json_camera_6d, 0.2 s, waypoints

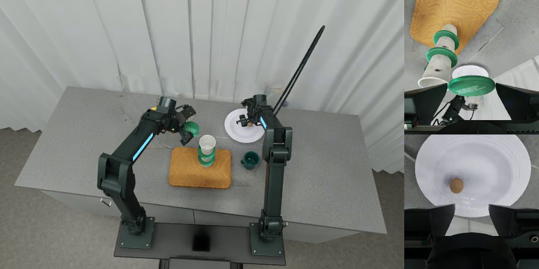R 246 -73 1266, -11 9 99, -96 23 -12, 51. L -67 -19 1035, 47 16 87, -53 -73 42, 82. Camera 1169, 0 -50 -87
{"right": {"position": [0.246, -0.073, 1.266], "rotation": [0.241, 0.968, -0.065, -0.965, 0.232, -0.124], "gripper": 0.051}, "left": {"position": [-0.067, -0.019, 1.035], "rotation": [-0.705, 0.662, 0.254, -0.535, -0.732, 0.423], "gripper": 0.082}}

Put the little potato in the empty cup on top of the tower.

{"right": {"position": [0.261, -0.069, 1.289], "rotation": [0.218, 0.972, -0.086, -0.971, 0.208, -0.116], "gripper": 0.052}, "left": {"position": [-0.068, -0.019, 1.034], "rotation": [-0.705, 0.662, 0.255, -0.535, -0.732, 0.422], "gripper": 0.077}}
